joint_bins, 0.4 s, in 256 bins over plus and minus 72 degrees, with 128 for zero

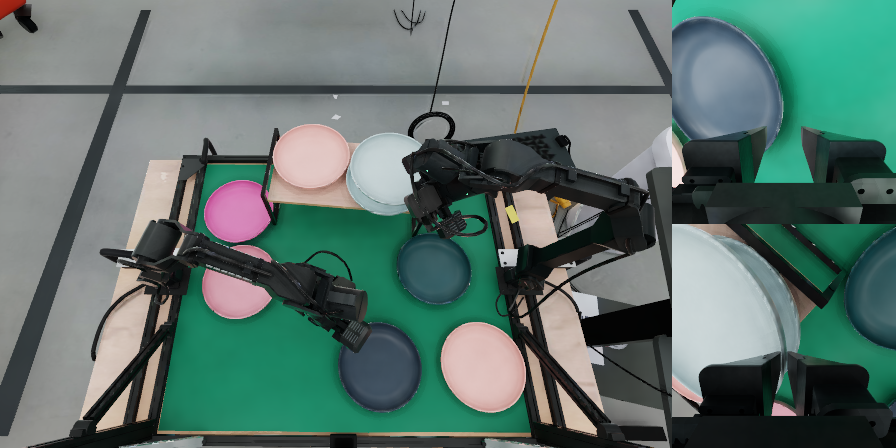R joints -18 83 83 -67 8 -52, 123 -161 228, 25 35 -90, -79 -46 -40, 5. L joints -14 118 94 -46 8 -70, -141 10 86, -22 -29 -93, 54 76 -37, 30. Camera -238 11 906, 41 1 -91, 1 -100 -1

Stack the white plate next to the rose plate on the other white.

128 128 127 129 128 129 0 127 132 128 131 128 129 97
